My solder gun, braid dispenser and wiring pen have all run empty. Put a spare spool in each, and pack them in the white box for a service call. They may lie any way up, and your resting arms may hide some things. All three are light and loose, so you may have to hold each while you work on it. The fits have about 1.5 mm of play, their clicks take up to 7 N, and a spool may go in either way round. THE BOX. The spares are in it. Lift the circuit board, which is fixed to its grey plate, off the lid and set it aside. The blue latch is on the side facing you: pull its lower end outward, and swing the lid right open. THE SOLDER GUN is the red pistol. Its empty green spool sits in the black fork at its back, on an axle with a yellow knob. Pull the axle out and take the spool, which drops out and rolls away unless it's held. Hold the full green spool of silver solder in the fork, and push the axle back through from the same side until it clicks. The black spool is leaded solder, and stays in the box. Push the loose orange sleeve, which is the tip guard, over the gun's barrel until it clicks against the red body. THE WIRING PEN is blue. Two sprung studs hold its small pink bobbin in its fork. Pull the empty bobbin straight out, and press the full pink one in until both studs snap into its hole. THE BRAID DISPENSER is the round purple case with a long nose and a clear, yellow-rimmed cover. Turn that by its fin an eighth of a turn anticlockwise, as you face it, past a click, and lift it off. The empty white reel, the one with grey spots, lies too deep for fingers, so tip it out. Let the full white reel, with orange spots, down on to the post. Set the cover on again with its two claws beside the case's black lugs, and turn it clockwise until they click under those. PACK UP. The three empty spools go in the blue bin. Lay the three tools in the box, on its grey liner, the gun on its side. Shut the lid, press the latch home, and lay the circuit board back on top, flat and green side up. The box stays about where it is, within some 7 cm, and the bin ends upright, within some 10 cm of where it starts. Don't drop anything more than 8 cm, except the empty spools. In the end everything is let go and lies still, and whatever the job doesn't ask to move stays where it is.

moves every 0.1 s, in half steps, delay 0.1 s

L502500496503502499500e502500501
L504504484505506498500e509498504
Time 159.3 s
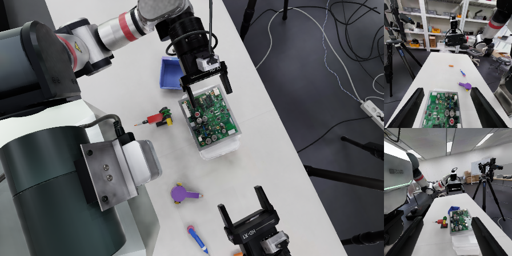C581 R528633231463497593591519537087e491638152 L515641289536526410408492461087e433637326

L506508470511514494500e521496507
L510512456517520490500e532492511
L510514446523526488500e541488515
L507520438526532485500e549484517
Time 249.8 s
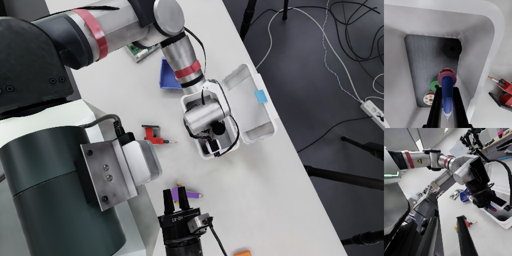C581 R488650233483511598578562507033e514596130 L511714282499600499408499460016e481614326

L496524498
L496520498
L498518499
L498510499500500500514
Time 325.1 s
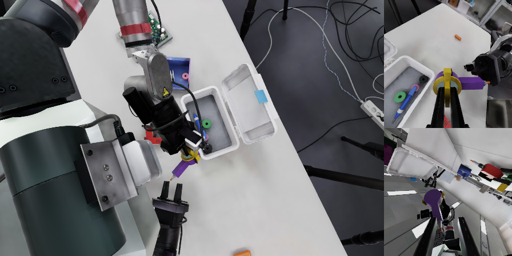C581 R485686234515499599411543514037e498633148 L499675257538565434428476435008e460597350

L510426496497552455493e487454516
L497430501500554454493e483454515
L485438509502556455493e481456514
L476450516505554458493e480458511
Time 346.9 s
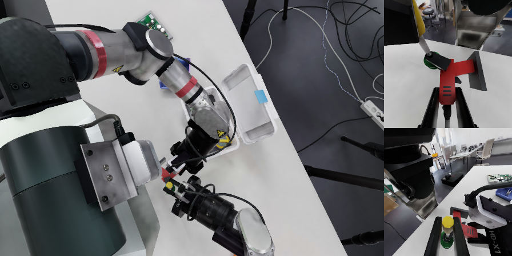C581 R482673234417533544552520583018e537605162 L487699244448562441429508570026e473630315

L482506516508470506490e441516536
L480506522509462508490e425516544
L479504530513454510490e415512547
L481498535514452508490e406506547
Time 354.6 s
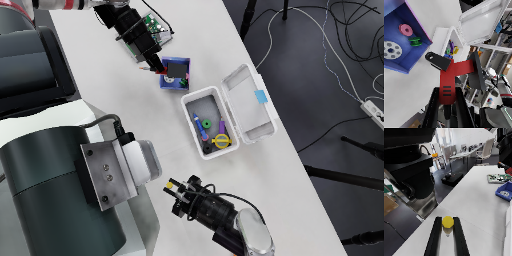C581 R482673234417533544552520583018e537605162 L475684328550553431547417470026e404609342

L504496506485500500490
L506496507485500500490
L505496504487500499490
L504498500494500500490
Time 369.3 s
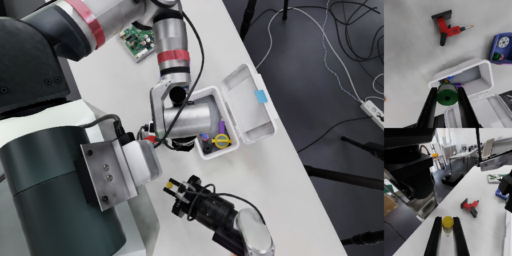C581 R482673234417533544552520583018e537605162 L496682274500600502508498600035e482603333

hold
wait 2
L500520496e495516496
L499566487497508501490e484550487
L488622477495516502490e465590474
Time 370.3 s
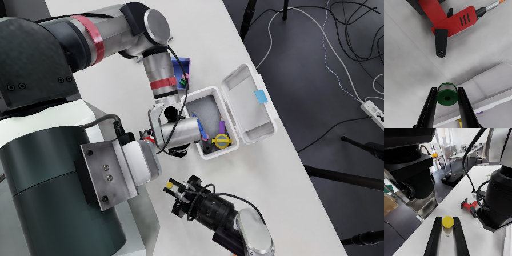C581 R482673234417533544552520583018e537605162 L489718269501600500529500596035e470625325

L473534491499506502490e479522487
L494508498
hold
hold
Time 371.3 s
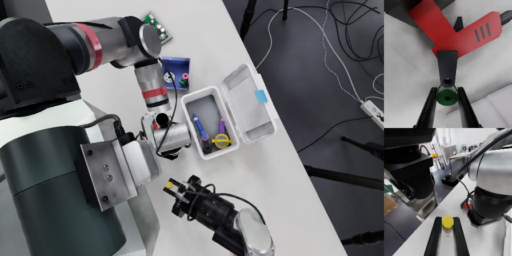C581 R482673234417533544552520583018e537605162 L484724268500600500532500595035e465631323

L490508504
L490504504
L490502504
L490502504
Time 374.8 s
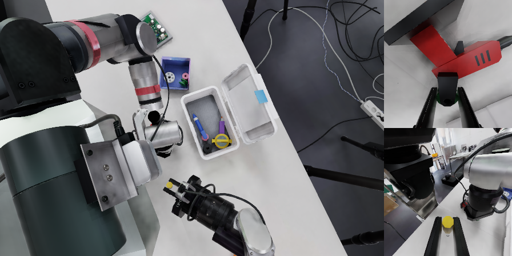C581 R482673234417533544552520583018e537605162 L477726270500600499532501595035e462631325

L492500503
L492500503
L492500503
L490500502
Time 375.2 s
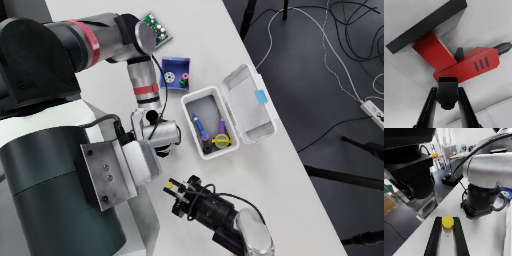C581 R482673234417533544552520583018e537605162 L475726270500600499532501595035e461631325

L492500503
L495500502
hold
hold
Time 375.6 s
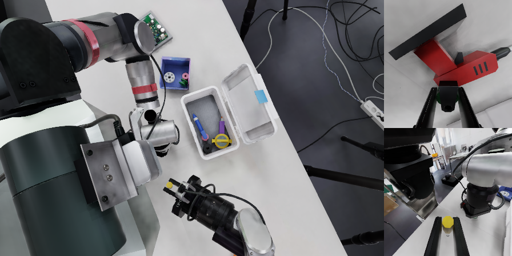C581 R482673234417533544552520583018e537605162 L474726271500600499532501595035e460631326

hold
hold
L499500502
hold
hold
L500500500499500502514
L500500500499500502512
L502500501500500500509
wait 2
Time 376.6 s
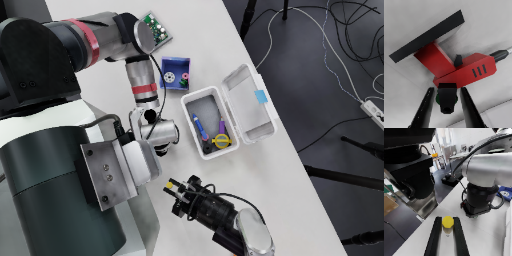C581 R482673234417533544552520583018e537605162 L474726271499600500532501595046e460631326

hold
L501492498
L503484499
L502482501
L502482501
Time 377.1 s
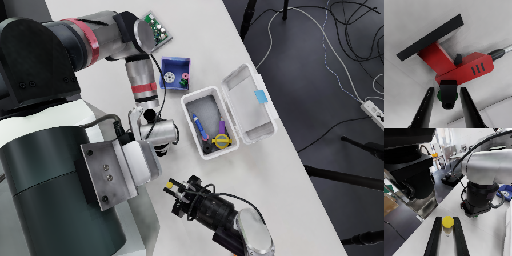C581 R482673234417533544552520583018e537605162 L474723271499600499532501595046e461630327

L502482501
L504480502
L504480502
L502482501
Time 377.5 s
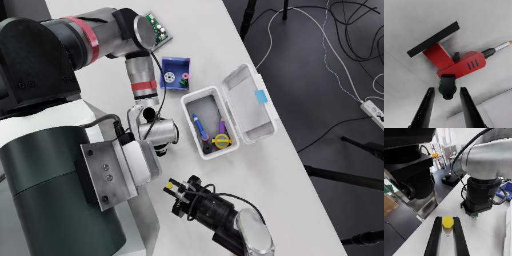C581 R482673234417533544552520583018e537605162 L474720271499600499532501595046e461629328

L502482501
L502482501e519484506
L502488501e517486505
L502496501
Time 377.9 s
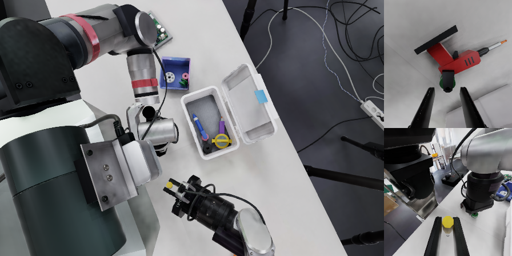C581 R482673234417533544552520583018e537605162 L474716271500600499532501595046e463627329

hold
hold
L498496504500504500500e498496504
L494488508500516500500e495492513
L491478516500530500500e491486520
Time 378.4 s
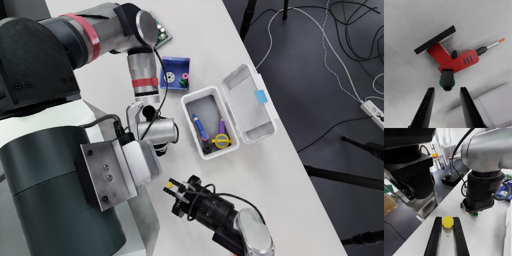C581 R482673234417533544552520583018e537605162 L474716271499600499535501594046e463626330

L487468521500538500500e488480528
L487462525500544500500e485478531
L488460523501546498500e485476531
L487462521499540497500e486478529
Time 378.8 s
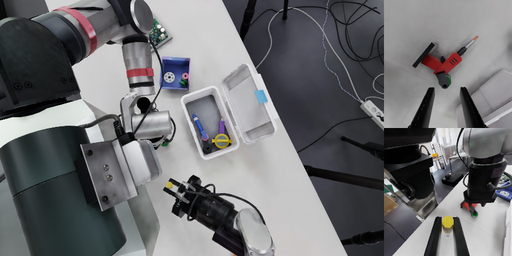C581 R482673234417533544552520583018e537605162 L470708276499600499565501576046e461622336

L489470517498532499500e486480522
L496482514500520500500e492488514
L500492504500508500500e498496504
hold
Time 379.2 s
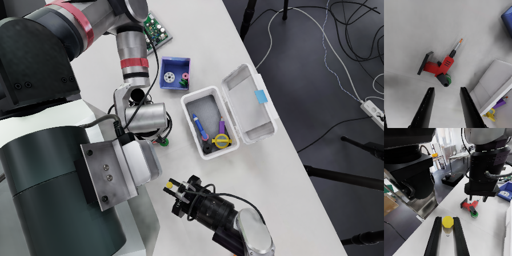C581 R482673234417533544552520583018e537605162 L469704278499600499576501565046e459619339

hold
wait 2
L499502502501504498500e498502499
L497512507501514498500e493502501
L490524513500528500500e488502503
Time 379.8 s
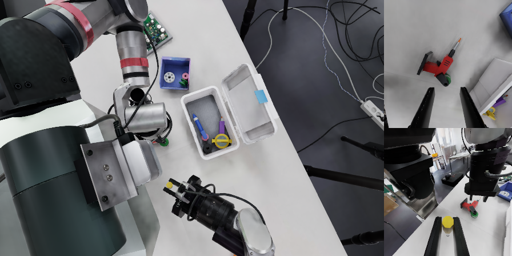C581 R482673234417533544552520583018e537605162 L469705279500600499580500560046e458619339

L483532519499538502500e482504506
L480536522502544501500e478504506
L477536523502544501500e479504504
L476534520500542500500e481502505
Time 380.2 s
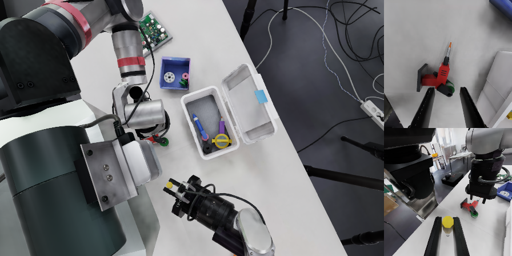C581 R482673234417533544552520583018e537605162 L466711283500600499595501532046e455620341

L479528519500534500500e482502506
L484518513499520502500e488502503
L492506503500506500500e496502500
L497502501
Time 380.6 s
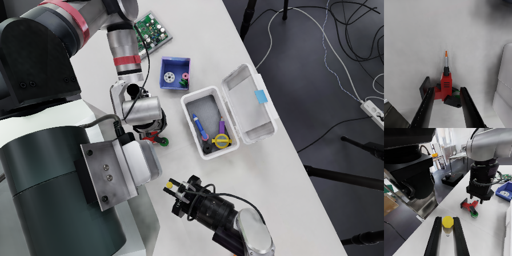C581 R482673234417533544552520583018e537605162 L464715286500600499599500516046e452620341

hold
hold
hold
L498508499500500500493
L498514499500500500493
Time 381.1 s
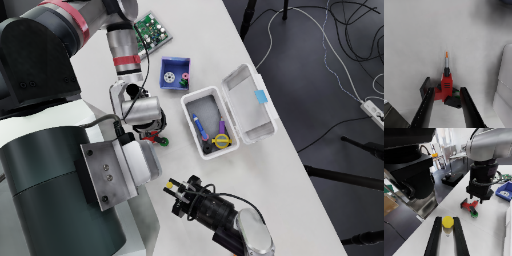C581 R482673234417533544552520583018e537605162 L464715286500600499599500516045e452620341

L497518497
L497518497501500498500
L497522497
L496524498
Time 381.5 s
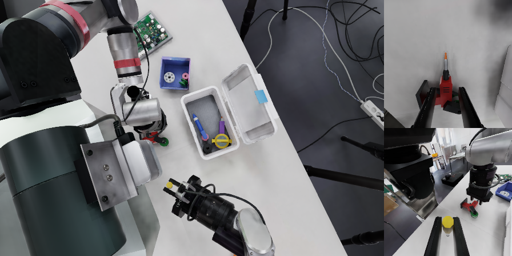C581 R482673234417533544552520583018e537605162 L464719285501600500599499516040e452622340

L498516499
L498514499e485512494
L497518497e484514491
L499516497
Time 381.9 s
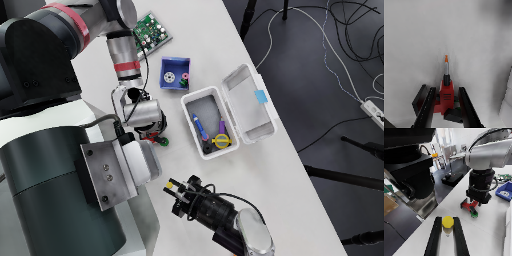C581 R482673234417533544552520583018e537605162 L463723286501600500599499516040e451624338

L501512498
L501512498
L501506498500500500461
L499502497500500500461
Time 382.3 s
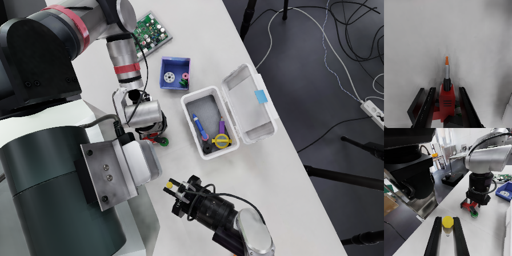C581 R482673234417533544552520583018e537605162 L463725286501600500599499516033e450625338

L499500497500500500475
L499500497499500502475
L499500497499500502475
L501490498
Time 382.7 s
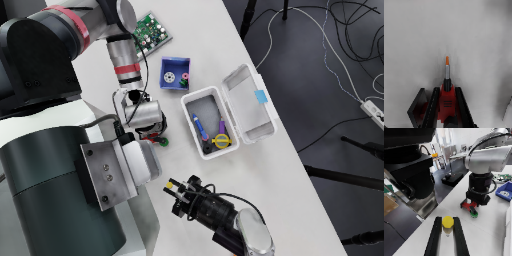C581 R482673234417533544552520583018e537605162 L463725285500600500599500516026e450625338

L503480499
L504476502
L504476502
L502474501
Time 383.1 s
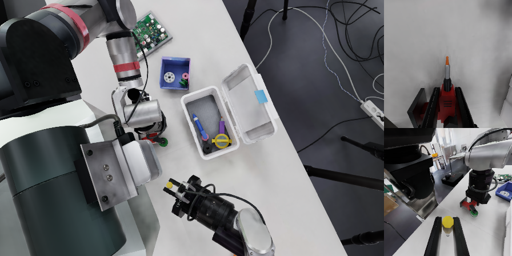C581 R482673234417533544552520583018e537605162 L463721285500600500599500516026e450623339

L502474501
L502484501
L502496501
hold
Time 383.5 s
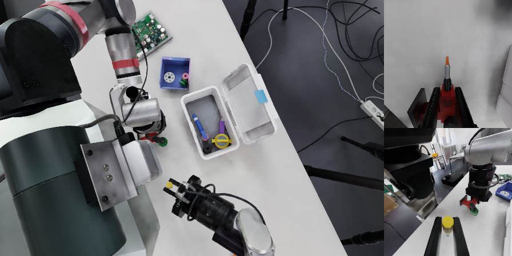C581 R482673234417533544552520583018e537605162 L463718285500600500599500516026e452622339

hold
L516496483498506499490e518504493
L547488440494520500490e562510466
L575476390491538501490e611512434
L581464371494550500490e633502411
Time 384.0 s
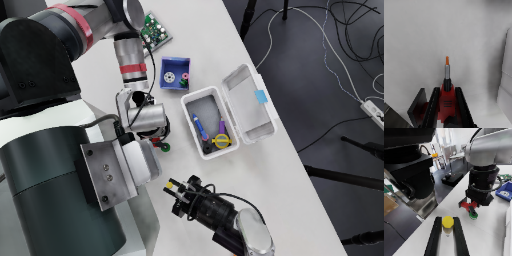C581 R482673234417533544552520583018e537605162 L471716273499600496600501502026e461623333

L561460387498550499490e619488409
L535470428501534498490e577484435
L514488473501514498490e531490472
hold
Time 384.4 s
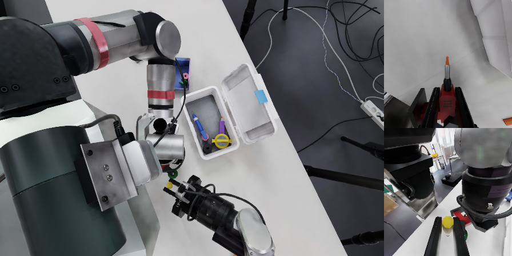C581 R482673234417533544552520583018e537605162 L480710257499600496598500478026e478622321

hold
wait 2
R500512511505504498490e491518496
R498542536518514493490e469552491
R498562551525522487490e450578485
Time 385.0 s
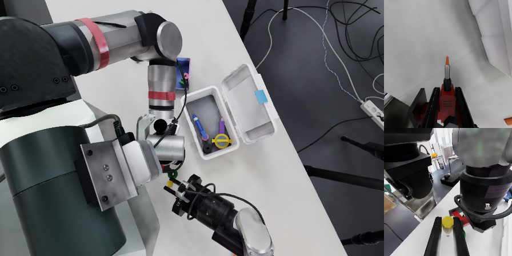C581 R482677237420533550556513582018e535609161 L480710257499600496597500477026e479622320

R500552541517520490490e453564487
R501524518506510496490e476528494
R500506504
hold
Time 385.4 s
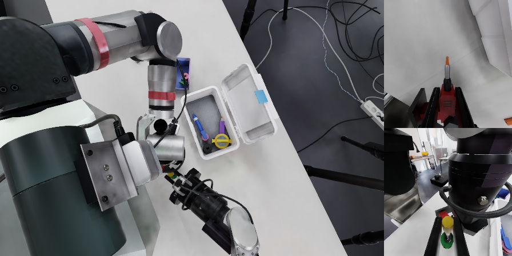C581 R482683242426532559563504577018e529618160 L480710257499600496597500477026e479622320

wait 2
R500506500
R499510497
R499512497
R499510497
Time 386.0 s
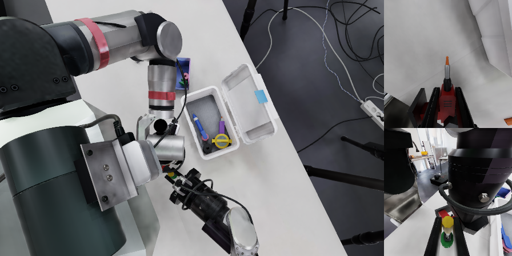C581 R482685242426533559563504577018e528618160 L480710257499600496597500477026e479622320

R500508500
R500508500
R500508500
R498506499
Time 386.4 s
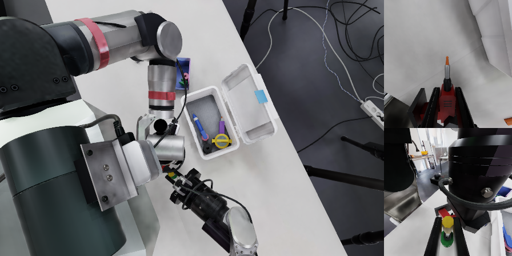C581 R483687242426533559563504577018e528620160 L480710257499600496597500477026e479622320

R498506499
R500506500
R500506500
R500506500
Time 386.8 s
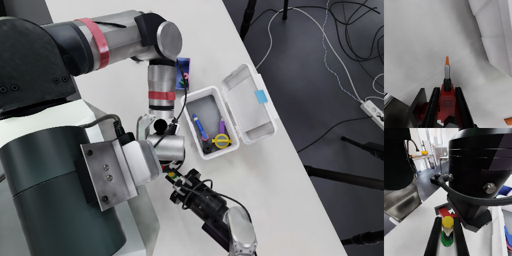C581 R482688242426533559563504577018e527620161 L480710257499600496597500477026e479622320

R498506499
R500504500
R500504500
R500506500
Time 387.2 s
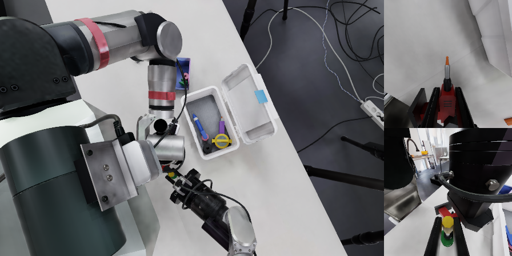C581 R482689241426533559563504577018e527621161 L480710257499600496597500478026e479622320

R500508500
R500508500
R500504500
hold
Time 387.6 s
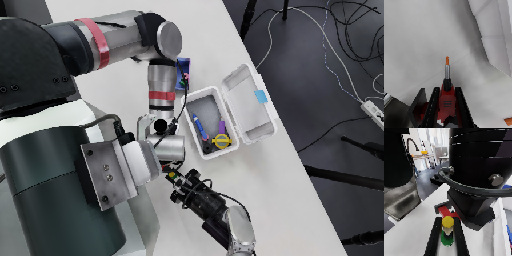C581 R482690241426533559563504577018e526622162 L480710257499600496597500478026e479622320

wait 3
R500508500
R500514500
R500514500
R500512500
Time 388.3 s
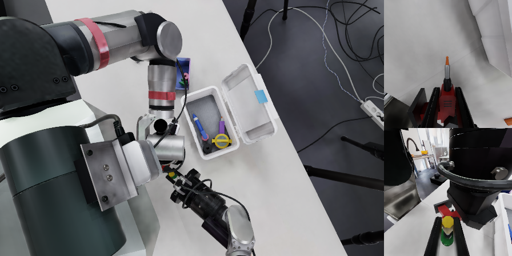C581 R482692241426533559563504577018e526623162 L480710257499600496597500478026e479622320

R500512500
R500512500
R500508500
R500508500
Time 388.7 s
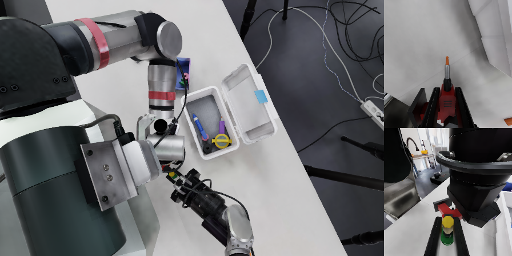C581 R482695241426533559563504577018e525625164 L480710257499600496597500478026e479622320

R500508500
R500508500
R500506500
R500506500
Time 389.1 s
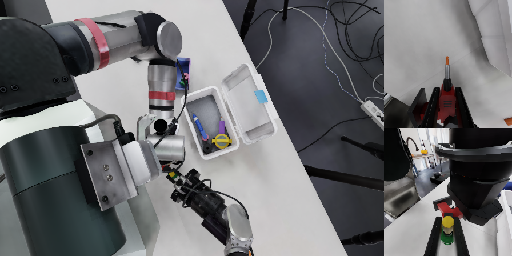C581 R482696241426533559563504577018e524626164 L480710257499600496597500478026e479622320

R500506500
R500506500
R500506500
R500508500
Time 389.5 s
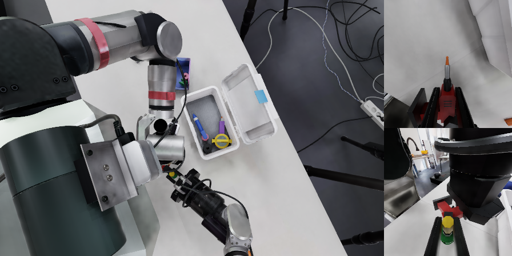C581 R482697241426532559563504578018e523627165 L479710258499600496597500477026e479622320

R501510498
R501508498
R501508498
R500508500
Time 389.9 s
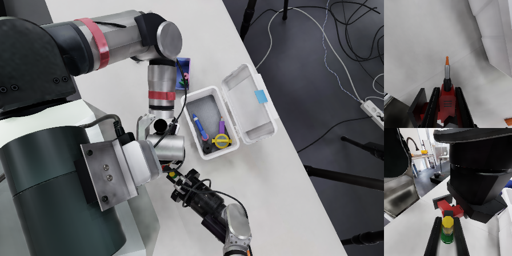C581 R482699241426532559563504577018e523627165 L480710258499600496597500477026e479622320

R500508500
R501506498
R501506498
R501504498
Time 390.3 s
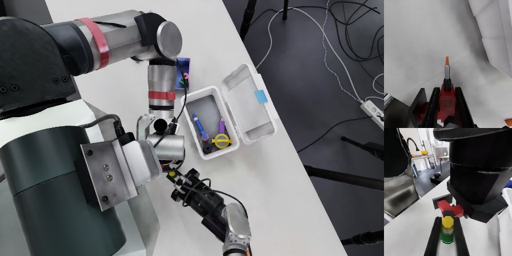C581 R482699241426532559563504577018e523628166 L480710258499600496597500478026e479622320

R501504498
R501504498
R501504498
R501504498
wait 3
R501502498500500500519
R501502498500500500519
R500500500500500500515
R499496502 L498502504
R499496502 L498502504
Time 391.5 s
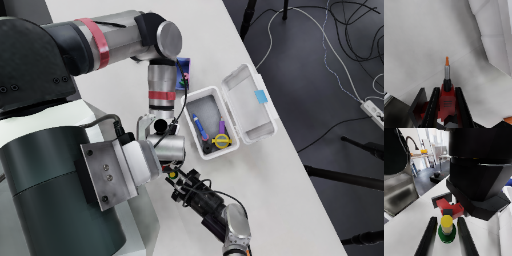C581 R482700241426533559563504577035e523627165 L480710257499600495597500478026e479622320

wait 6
R520492484e508488491
R555476456e521466476
R565474449e524462473
R535488474e513478486
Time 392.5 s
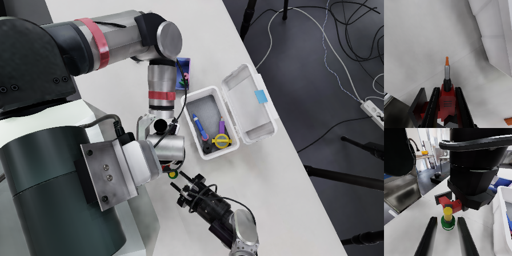C581 R491696234426532559563504577035e525624163 L480710257499600496597500478026e479622320

R507498494
hold
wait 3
R505508489499496493500e503494497
R520522458496486479500e511480489
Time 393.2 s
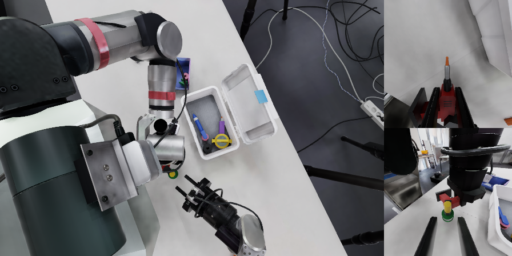C581 R492696233426533558563504578035e527621161 L480710257499600496597500478026e479622320

R545540419494476458500e520462478
R574548388491466444500e525446472
R595546369490458437500e525436467
R612534363491454435500e520432467
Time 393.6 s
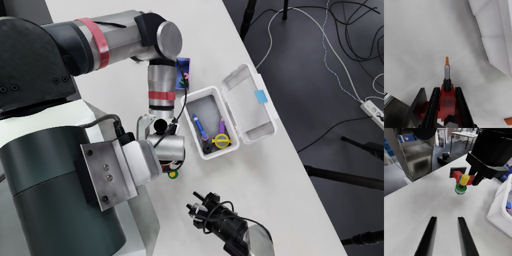C581 R506705211433564538540488591035e530612156 L480710257499600496597500478026e479622320

R617520367489454439500e516432468
R610506384490458448500e510438472
R588496411493468460500e505452478
R555494447495482476500e502470486
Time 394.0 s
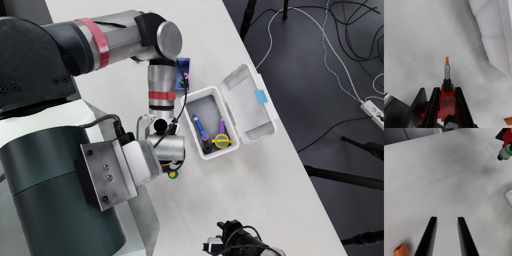C581 R528708186455588515505486599035e533600151 L480710257499600496597500478026e479622320

R519498480497492492500e500490496
R503500497
hold
hold
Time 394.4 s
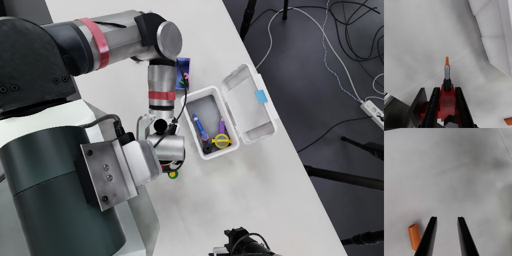C581 R530707184457590512501487599035e533598150 L480710257499600496597500478026e479622320

hold
R528518475498490488500e501504503
R584552418492468468500e503512512
R627564374484450456500e508518521
R611542393483456464500e507514518
R551514452492480483500e503504508
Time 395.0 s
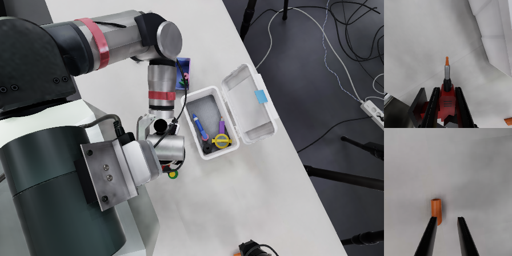C581 R548717166477597497474497597035e534600152 L480710257499600496597500478026e479622320

R509502493
hold
hold
hold
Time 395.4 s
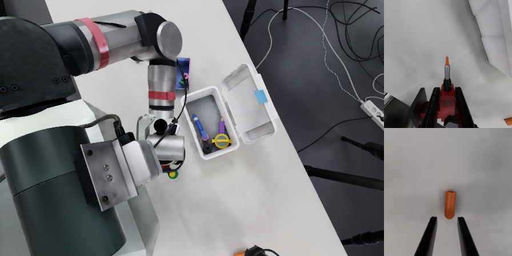C581 R552718163482598494469500595035e534601153 L480710257499600496597500478026e479622320

hold
R497506501500504500500
R492512503499506502500
R488516503499506502500
R488516503499506502500
R489520500
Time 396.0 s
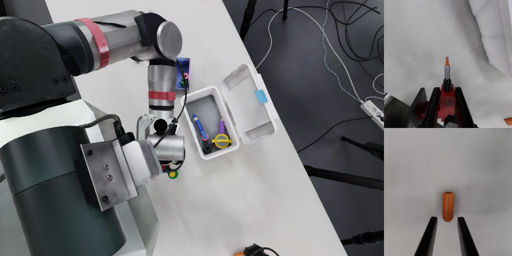C581 R551720164481598495472500596035e534602154 L480710257499600496597500478026e479622320

R490524498e487526499
R494516498e489520495
R493516497
R496518498
